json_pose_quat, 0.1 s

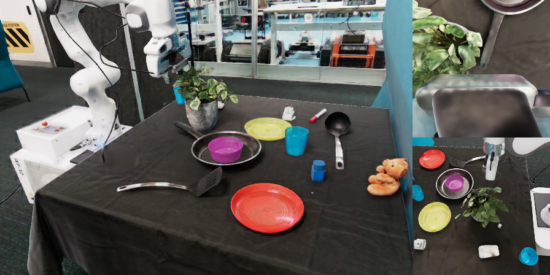R 424 -33 249, -1 16 -99, -13 -98 -16, 59. Camera 1007 -916 533, -42 78 -46, 90 44 -7
{"arm": {"position": [0.424, -0.033, 0.249], "rotation": [0.079, -0.995, 0.063, 0.009], "gripper": 0.059}}

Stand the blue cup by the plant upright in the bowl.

{"arm": {"position": [0.361, 0.037, 0.260], "rotation": [0.026, -0.998, 0.050, -0.001], "gripper": 0.060}}
